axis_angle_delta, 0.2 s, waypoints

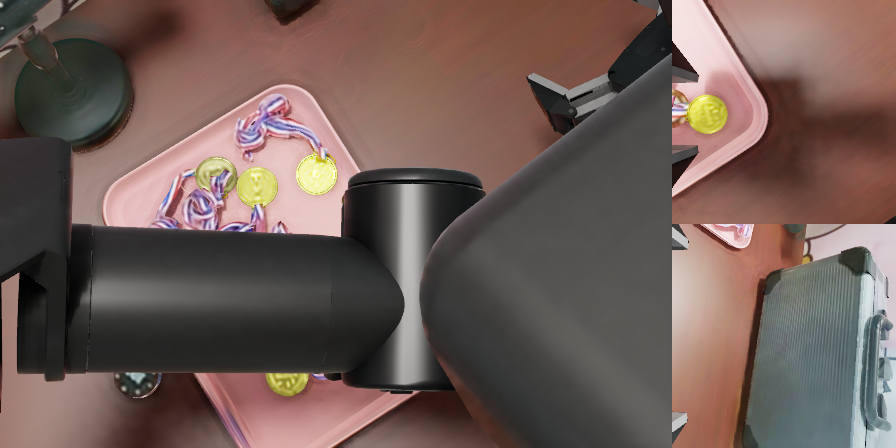R 260 -224 148, 80 15 -58, 17 -99 -1, 107. L 155 23 58, -1 0 -100, -79 61 1, 47. Camera 132 101 946, 14 -11 -98, -60 -80 0

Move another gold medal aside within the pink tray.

left position: 0.1 0.1 -2.1; rotation: 0.25 -0.57 -0.79 0.8; gripper: 4.8
